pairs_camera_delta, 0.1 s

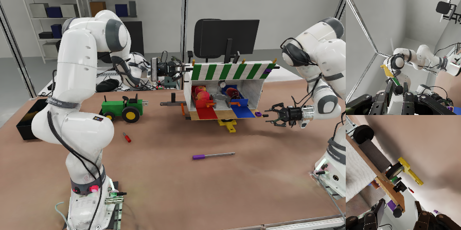R 547 8 1169, -97 9 24, 6 99 -13, 53. L 74 -236 1022, 87 8 -49, 2 98 19, 19. Camera 723, 1 -85 -53

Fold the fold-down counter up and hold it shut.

R: position x=-3 y=-3 z=-3 rotation rx=+0.2 ry=+0.2 rz=+0.9 | L: position x=+0 y=+0 z=+0 rotation rx=+0.0 ry=+0.0 rz=+0.1 grip=-1
